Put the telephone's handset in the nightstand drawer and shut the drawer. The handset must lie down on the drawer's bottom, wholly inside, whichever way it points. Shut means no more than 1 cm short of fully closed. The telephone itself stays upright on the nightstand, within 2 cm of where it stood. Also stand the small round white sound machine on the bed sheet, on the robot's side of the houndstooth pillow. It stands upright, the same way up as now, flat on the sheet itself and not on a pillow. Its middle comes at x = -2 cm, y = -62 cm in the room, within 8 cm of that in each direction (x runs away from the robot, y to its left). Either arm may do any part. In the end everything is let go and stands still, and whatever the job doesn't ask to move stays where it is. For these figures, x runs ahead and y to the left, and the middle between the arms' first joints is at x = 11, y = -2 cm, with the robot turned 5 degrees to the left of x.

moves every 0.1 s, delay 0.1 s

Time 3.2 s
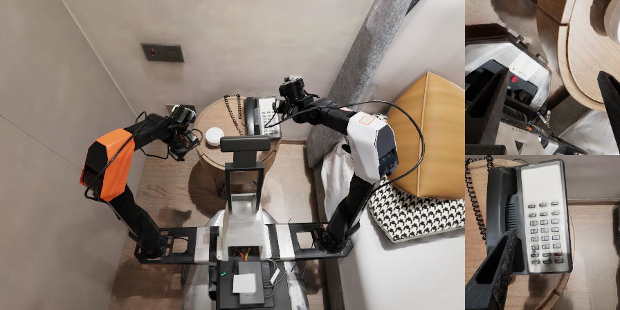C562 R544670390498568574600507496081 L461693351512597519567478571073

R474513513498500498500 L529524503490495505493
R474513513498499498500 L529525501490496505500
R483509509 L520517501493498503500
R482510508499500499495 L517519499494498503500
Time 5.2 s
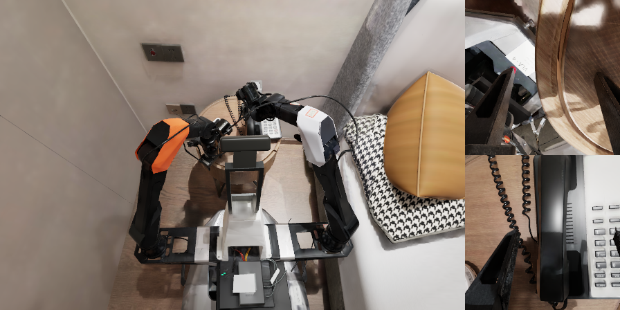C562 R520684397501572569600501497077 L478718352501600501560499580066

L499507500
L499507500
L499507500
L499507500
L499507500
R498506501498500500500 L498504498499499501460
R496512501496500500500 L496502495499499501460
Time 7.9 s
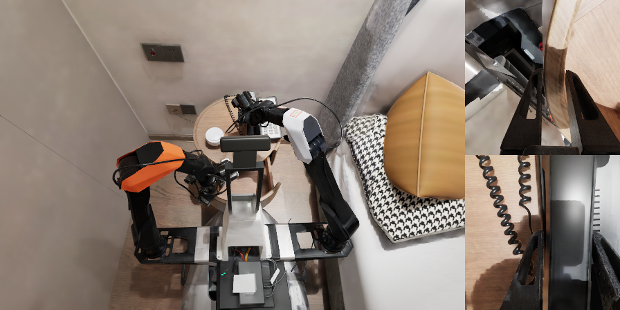C562 R516703400502579561600500497037 L479718312502600502558497581018

L496503482498503502490
R501496501 L496503490498502502525
R501493500 L496503494498502502525
R500487501 L496487497498502501519
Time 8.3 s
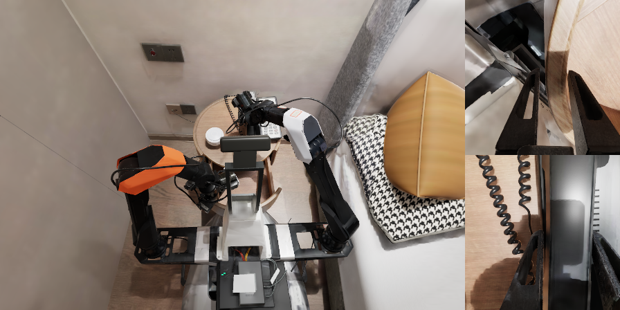C562 R517703400502580561600500498037 L478719308499600501559500581038

R499483500 L500469502
R498478500 L499461504500507498500
R498476498 L496462505501514498500
R497474497 L493465506501518498500
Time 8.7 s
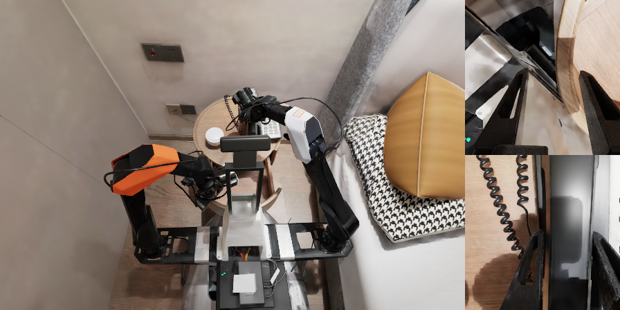C562 R518698400503580560600498498037 L475708308497600499568503573042

R495473495 L492467506500519497500
R494472494 L491468506500518497500
R495472493 L491469507500518498500
R495481496 L495480505500510498500
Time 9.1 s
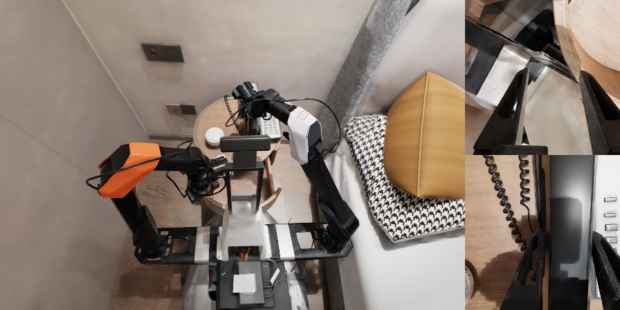C562 R518689398503580560600498498037 L471697310497600499587503549042

R495490499 L499491503
R496497499 L500497501
R497497499 L500498500
R497495499 L499498500
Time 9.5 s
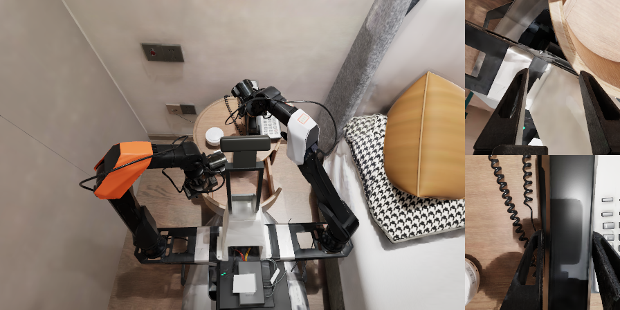C562 R517688398503580560600498498037 L472695311499600500588501548042

R497495499 L499498500
R498497499 L500498501
R499499499 L500499501
hold
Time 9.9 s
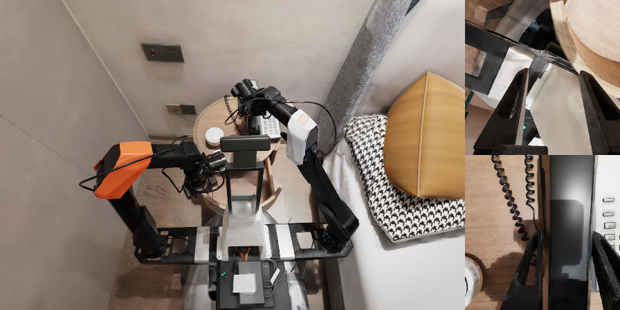C562 R517687397502580561600499498037 L471695311499600499588501548042

R500498500
R500498500
hold
hold
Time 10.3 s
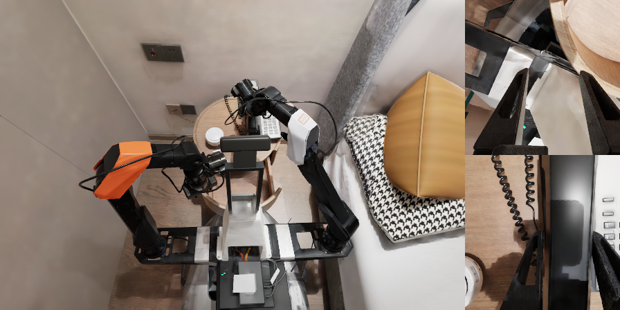C562 R517686397502579561600499498037 L471695311499600499588501548042

hold
R498501493500495500490 L497499502502502500500
R497502486499489500490 L495497505504505500500
R498502474498484498490 L492496508506507499507
R497503471499482498490 L490496510506509499507
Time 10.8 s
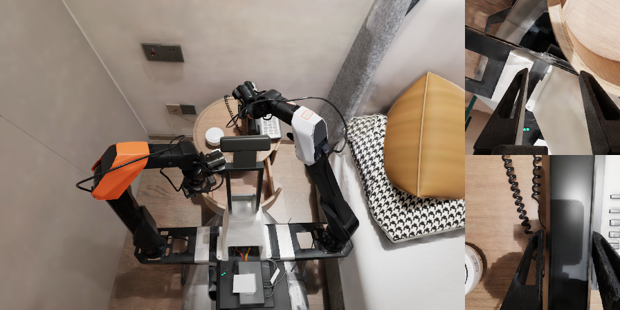C562 R516687393495579561599499510037 L470694312500600504591498542044

R496505470498480499490 L489495510507509499508
R496506470498480499490 L490495511507508499505
R497504471498481499490 L490496510507509499506
R495504471498481499490 L489496510507509499500
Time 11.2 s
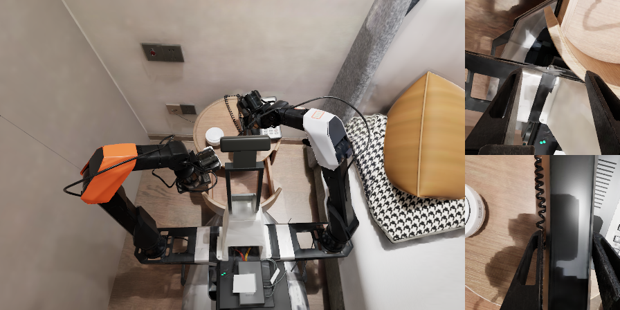C562 R514689382479581555593498538037 L466692316502599513596494528053

R495504472499481499490 L489496510507509499506
R495505471499481499490 L489495511507508499505
R495506470499481499490 L489495511507508500507
R494506470499481499490 L489495510507508499505
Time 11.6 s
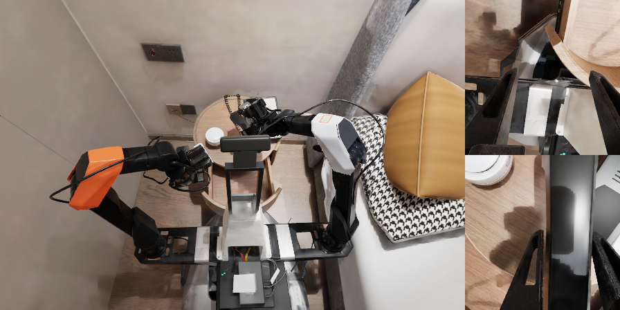C562 R512691370467582547579497561037 L462690320505598521599492513061

R494507470498481499490 L489496510507508499506
R494508469498481499490 L489496511507508499500
R494509469499481499490 L489496511507508499506
R494509468499480499490 L489495510507508499505
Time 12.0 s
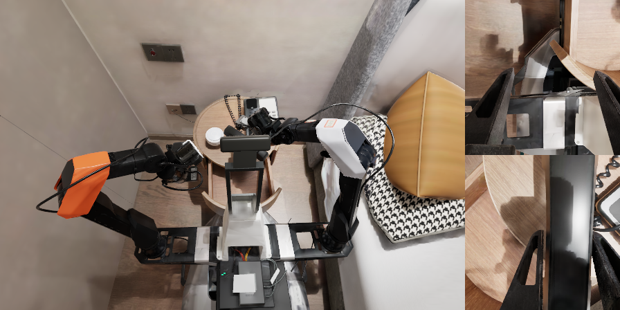C562 R510694358457583535559497580037 L458688324510595530600490498068

R494510467498480499490 L489495510506508499507
R494511466498481499490 L489495510506508499505
R493512466498481499490 L489496511507508499506
R493513465498480499490 L489496510507508499500
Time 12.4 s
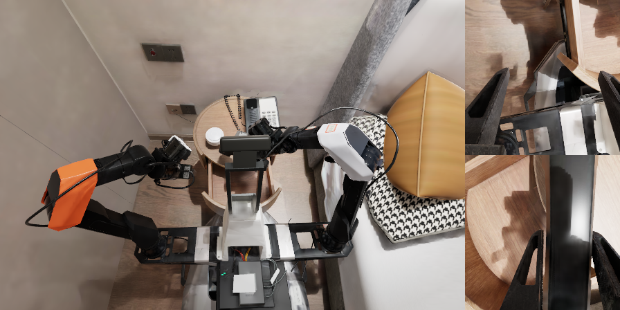C562 R508698345451585521535498594037 L453686328515592536598491482076

R493513465499480499490 L488496510507507499506
R494513465499480498490 L488495510507507499505
R494516467498480499490 L488495511506507499507
R495520470497480499490 L488496511506507499505
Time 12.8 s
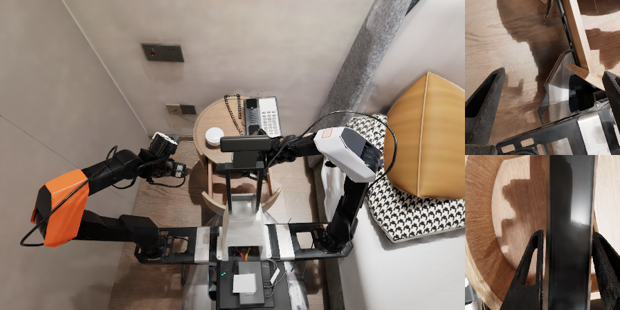C562 R506702332448585506508498600037 L450684332522588542594492467084

R497530479498488498490 L487496511507507499506
R498537485499495499490 L487496510507507499500
R500527490 L491498507504502499500
R502528494 L492499507503502500505
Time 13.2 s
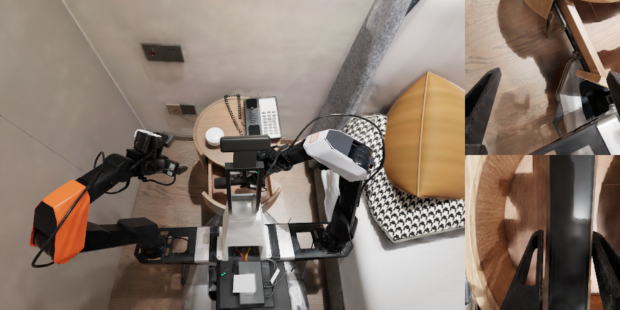C562 R506714326449586499497499600037 L445683335527584547590494458089

R499531499 L493498507504506500500
R501533498 L491497507504504500500
R504538497498500497490 L491497507504504500500
R502535499 L492497508504505499500
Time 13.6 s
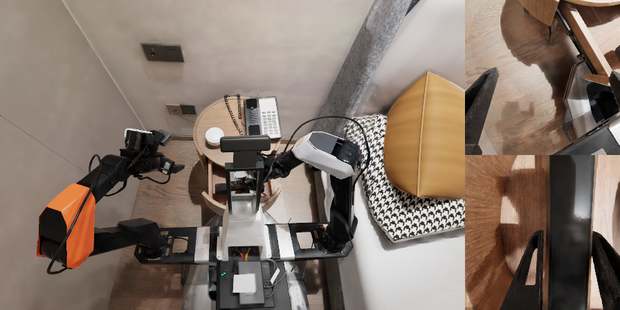C562 R505724325448586500496498600037 L443682337533581548585496448093

R502533499 L491498508504503499500
R504522499 L493500505
R503518499 L495500504502501501508
R501516500 L497500503502503500508
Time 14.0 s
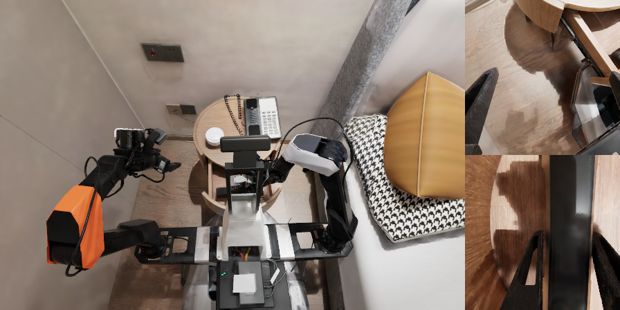C562 R505733325449586500497498600037 L441680339536579550583499444097

R501517499 L496499504501502500505
R503516498 L496500503501501500500
R502513499 L497501503
R502511500 L498501502500501500500
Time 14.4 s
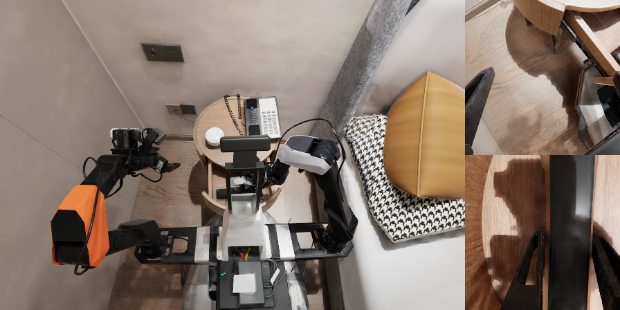C562 R505738325449586500497499600037 L440680340537578551581499441100

R502510500 L498500502501502500500
R502510499 L498500502
R502511499 L497500502500501500500
R502510499 L499501502
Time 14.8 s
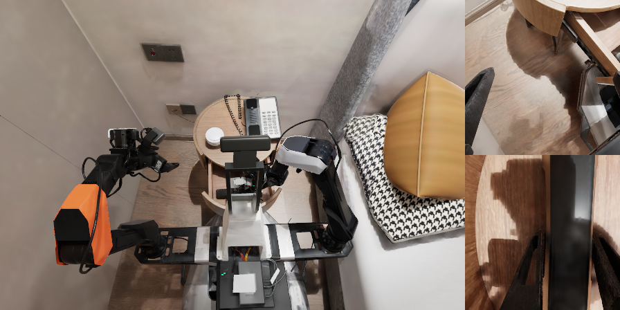C562 R504739326447585500497498600037 L440680341539577551579500439100

R504509498 L499501502
R506509498498499498490
R506509498498499498490
R506509498498500497490
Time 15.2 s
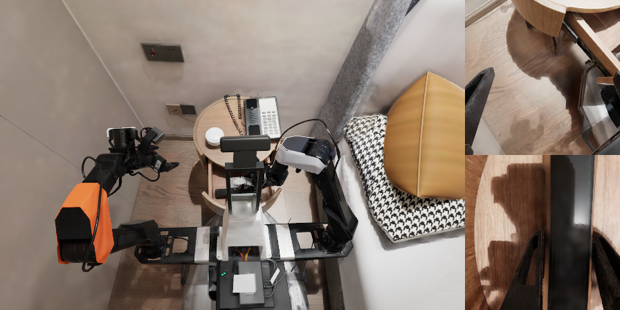C562 R503739326446584499496498600037 L439680341539577551579500439100

R506509497499500497490
R505508498
R506508498499500497490
R505508498499500497490
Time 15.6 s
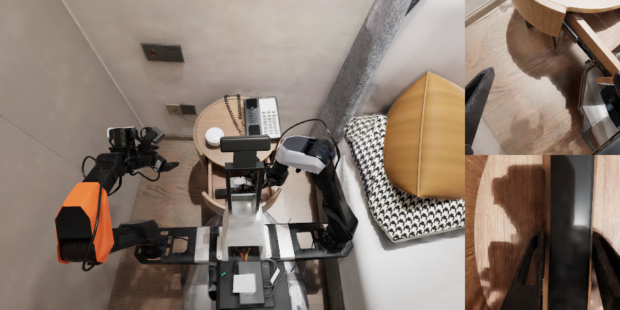C562 R503739326445584499496498600037 L439680341539577551579500439100

R505508498499500497490
R505504498499500497523
R505500498499500497523
R504500498498500498519
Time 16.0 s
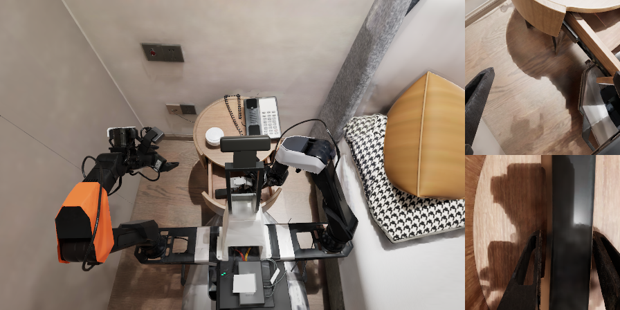C562 R505740325448586499496499600056 L439680341539577550579500439100

hold
R502490500500503500500
R504481500499506500500
R504470500500509501490
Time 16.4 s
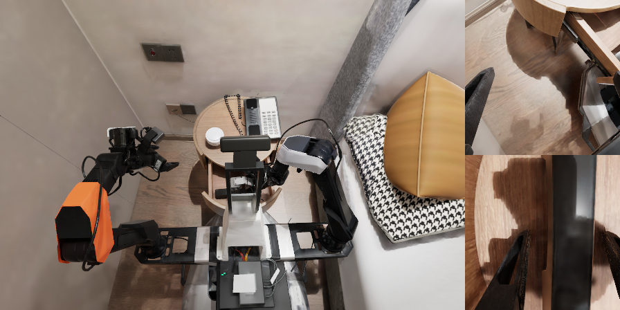C562 R506737326449586501501499600059 L439680341539577550579500439100

R505465498500511501490
R505462497500511502488
R506462498500511502493
R506463498499511501490
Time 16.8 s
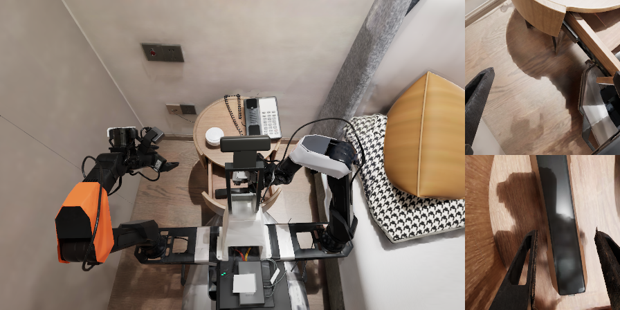C562 R508724326449586510519499598044 L439680341539577550579500439100

R505463498499511502492
R503462499500511502489
R504462499500511502493
R511476489500505502492
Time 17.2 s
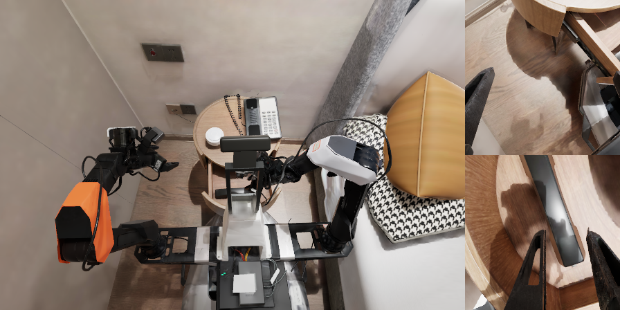C562 R511710327452586519537500593031 L439680341539577550579500439100

R519491480501500501495
R527502473499499499490
R528503472499499500493
R526501475
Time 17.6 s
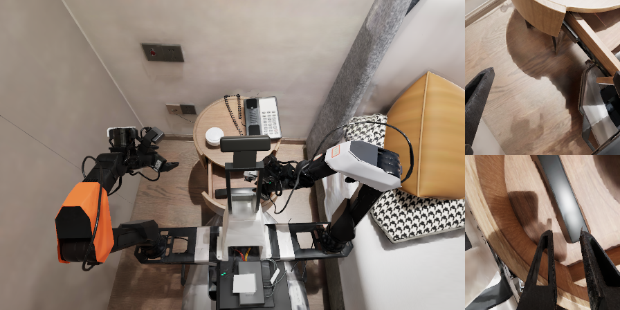C562 R520708319451585520537500593020 L439680341539577550579500439100

R526501474499499500493
R527502473499499500493
R525502475
R526502475500499500494
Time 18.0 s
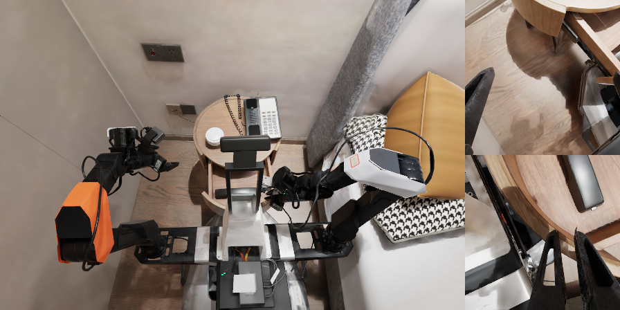C562 R531709310451585520537500593013 L439680341539577550579500439100

R527501473500499500494
R525501474
R515516480
R506530485
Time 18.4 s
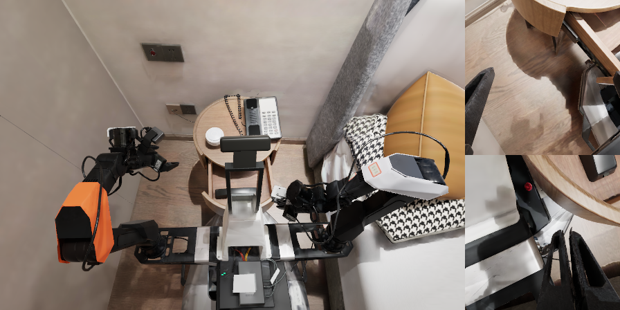C562 R539710302449584521538500593006 L439680341539577550579500439100

R505530489
R504526501499499498500
R500523513
R501517525
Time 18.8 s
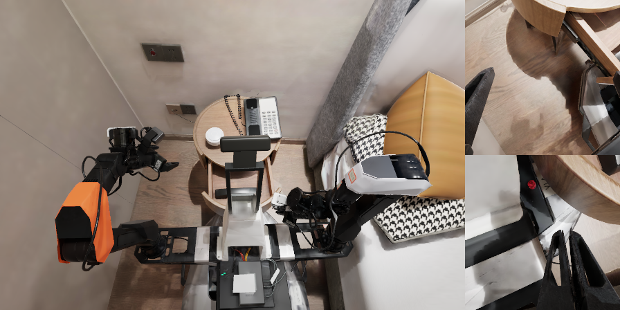C562 R538720302448583520536500593006 L439680341539577550579500439100

R501509530498502497500
R499501536
R500500540
R502501538
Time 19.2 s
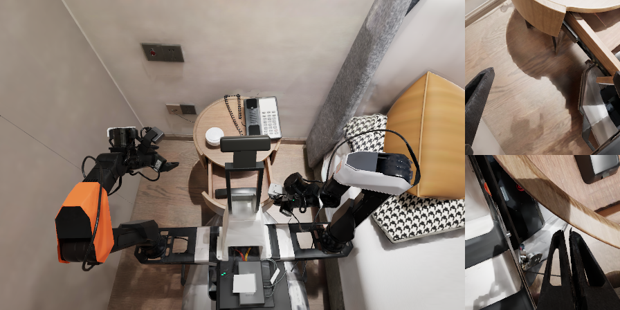C562 R539723312451586515533502594005 L439680341539577550579500439100

R498497545502504501500
R496495547503503502500
R496495545503503502500
R496495545503503502500
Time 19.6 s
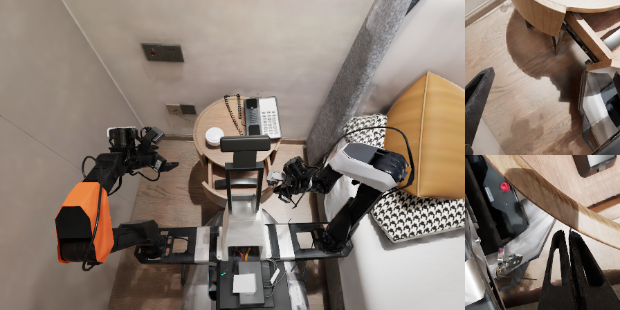C562 R538723326452586516535502594005 L439680341539577550579500439100

R496495545502502502500
R497495544502502502500
R497495543503502503500
R497495538503502502500
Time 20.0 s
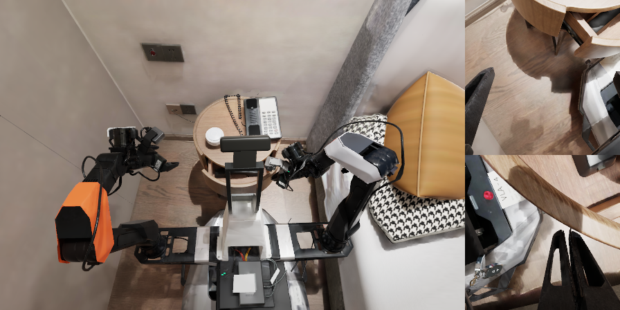C562 R538723339452586516536503593005 L439680341539577550579500439100

R497496533503502502500
R497496525503501502500
R497496521502500502500
R497496518
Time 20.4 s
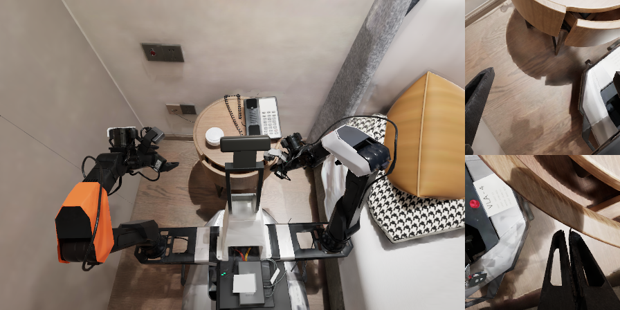C562 R537723347452586517537502593005 L439680341539577550579500439100

R498496518
R498495517503501502500
R498495516503501502500
R498496515
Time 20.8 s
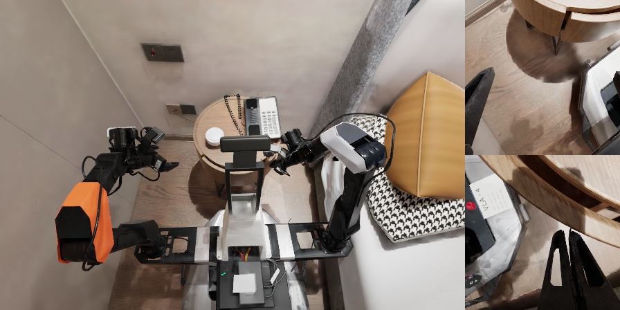C562 R537723351452586517537502593005 L439680341539577550579500439100

R498496515
R498496514
R498496510
R498495509503500501500
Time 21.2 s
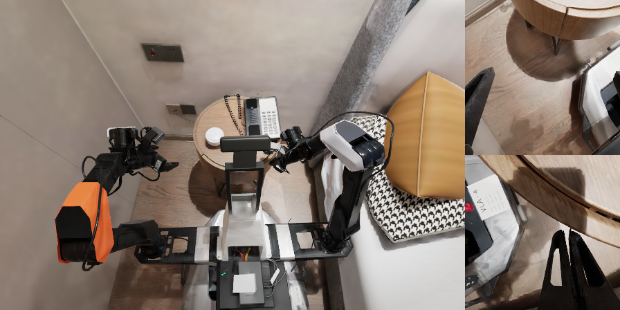C562 R537723353452586516537503593005 L439680341539577550579500439100

R497495509503500502500
R497495509503500502500
R497495509503500502500
R497495510503500502500
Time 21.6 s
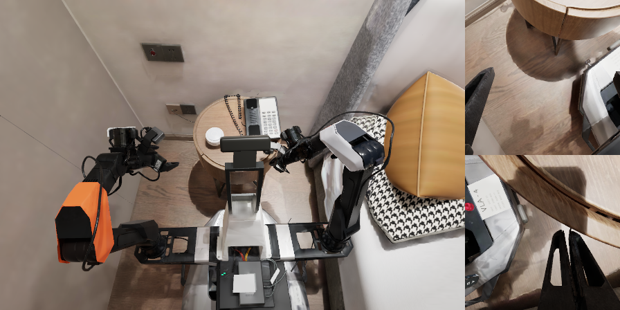C562 R537723353452586516537503593005 L439680341539577550579500439100

R498496509503500502500
R497495509503501502500
R497495509504501501500
R497496509504500501500
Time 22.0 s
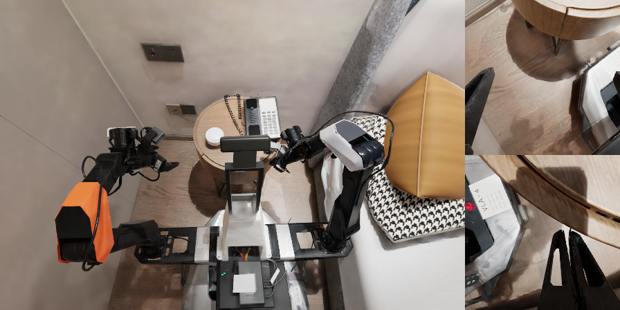C562 R537723353452586516536503593005 L439680341539577550579500439100

R497496508503500502500
R497495508503501502500
R499491500503501502500
R501486492503500502500
R503480482
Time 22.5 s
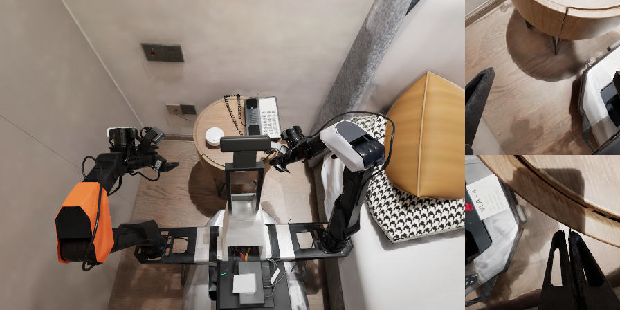C562 R537721354451585519537500593004 L439680341539577550579500439100

R504479472
R495472479498499500533
R485463492498499500533
R474458506500499501540
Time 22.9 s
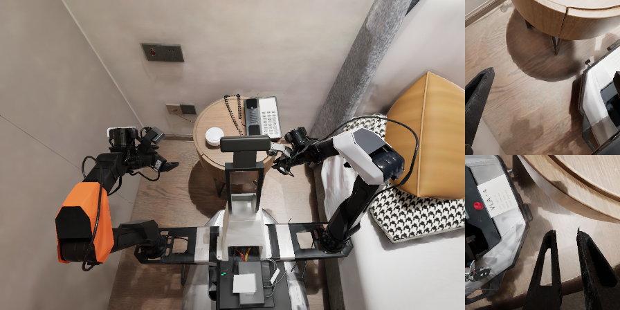C562 R536710348451585519538501593034 L439680341539577550579500439100

R469458511500499501538
R467470513501501501533
R467482514501504502517
R472491509499504502506
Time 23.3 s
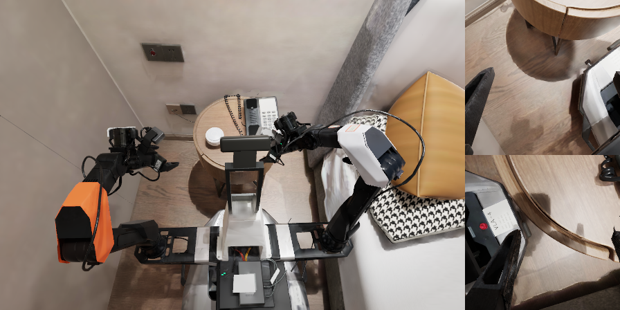C562 R524696354450583525542499591079 L439680341539577550579500439100

R472495510500504502506
R469496513500505502505
R467498514500505502500
R467499514500505502506
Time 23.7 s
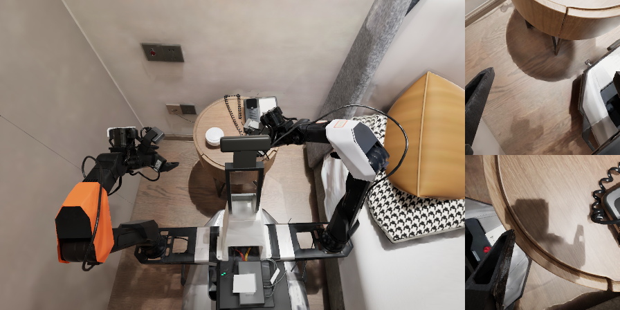C562 R512693361449580531550499587084 L439680341539577550579500439100

R467499514500505502506
R467498514500505502500
R467499514500505502506
R467499514501505502506
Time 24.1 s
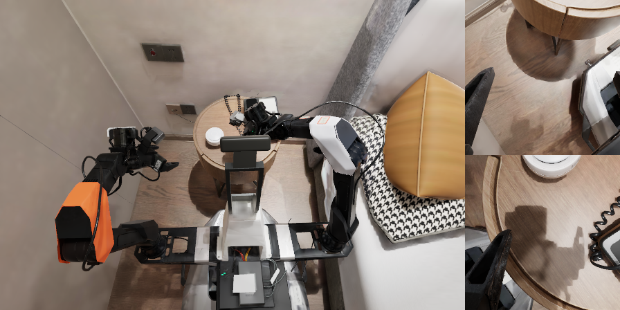C562 R500691368449577537558499581092 L439680341539577550579500439100

R470500512500504501500
R480501506499502500500
R484501505499502501506
R485501505499502501506
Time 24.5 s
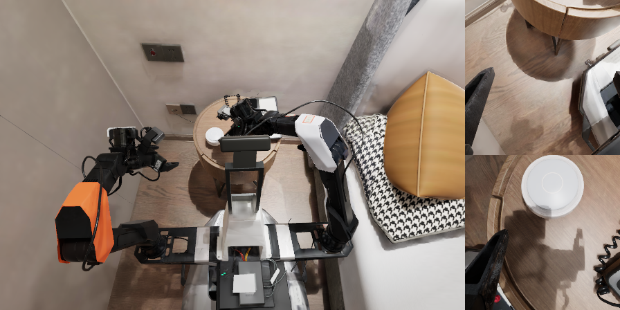C562 R491690373449576541563500578097 L439680341539577550579500439100

R485501505500502500500
R487504502499502499500
R489504500
R492503500499500500500
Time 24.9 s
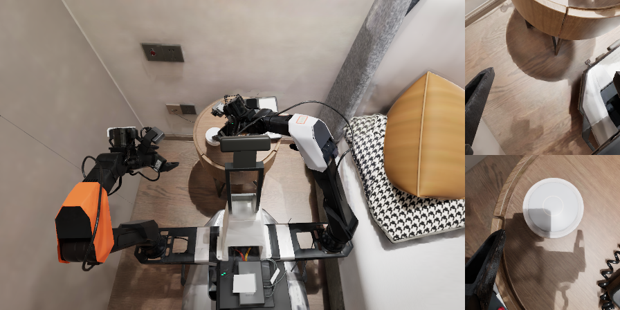C562 R485689375450574544566500575100 L439680341539577550579500439100

R493502500
R493502500499501500500
R493503500
R494504499499501499500
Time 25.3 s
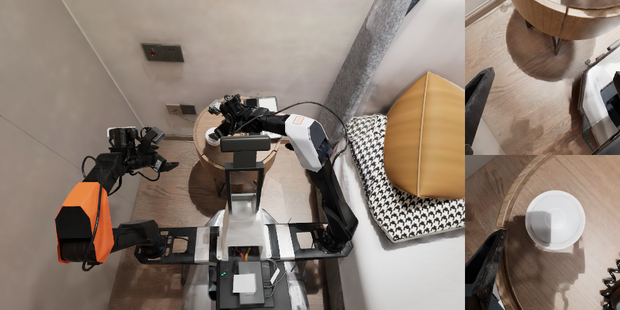C562 R483688377449573546567500574100 L439680341539577550579500439100

R497504498
R498504495
R499504495
R500504496
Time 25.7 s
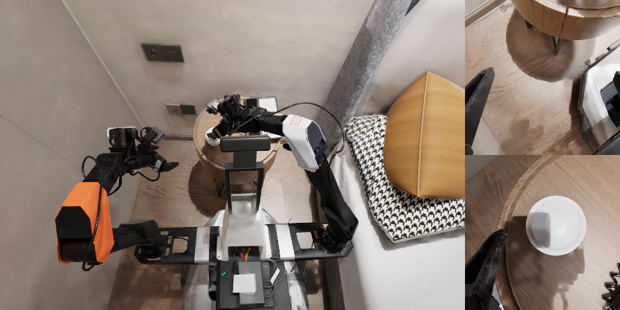C562 R482688378450573547568500573100 L439680341539577550579500439100

R500504496
R500504496
R500503496
R500501498
hold
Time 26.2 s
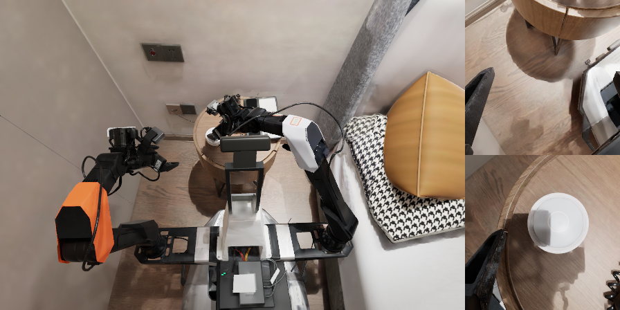C562 R482689377451574546568500574100 L439680341539577550579500439100

hold
hold
hold
R497510502498499498500
R495520504496499496500
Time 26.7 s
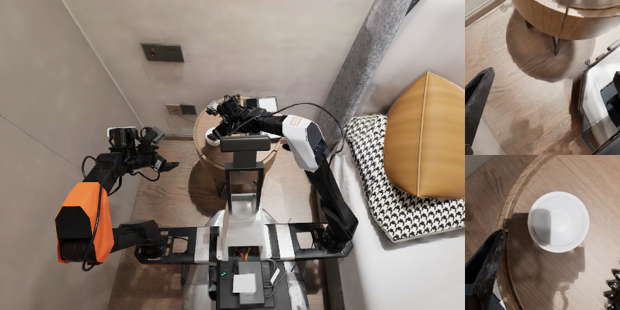C562 R481689377451575545567500574100 L439680341539577550579500439100

R492531507494500495500
R492536508494500494500
R494535510497501496500
R495532510
